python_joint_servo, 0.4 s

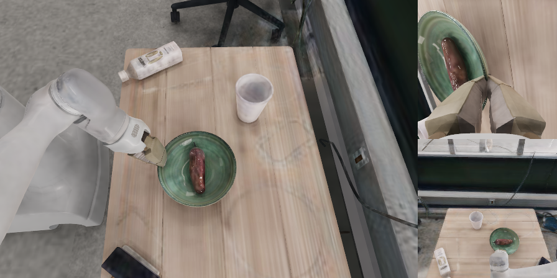R joints -41 51 90 127 -94 76 19, 416 -114 71, 55 -16 -82, -79 23 -57, 8. Camera 501 -382 712, 5 45 -89, 100 -9 1
arm.servo_j([-0.714, 0.883, 1.572, 2.211, -1.635, 1.318, 0.336])
arm.gripper.move(0.008)

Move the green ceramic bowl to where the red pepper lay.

arm.servo_j([-0.613, 0.985, 1.566, 2.250, -1.709, 1.422, 0.433])
arm.gripper.move(0.000)
